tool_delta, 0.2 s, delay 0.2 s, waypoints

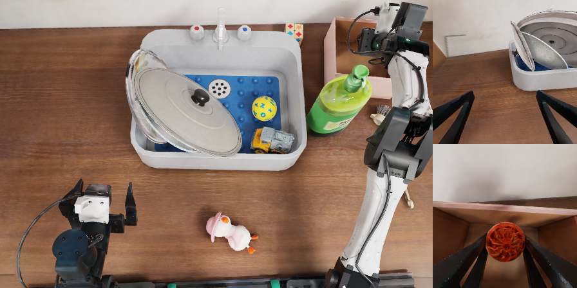R 428 825 630, 0 71 70, 100 4 -4, 51. L -230 743 189, 0 29 96, 99 11 -3, 99. Camera 894, 1 93 36, 100 -1 0

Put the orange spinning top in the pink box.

R464504532500496501464 L500500500
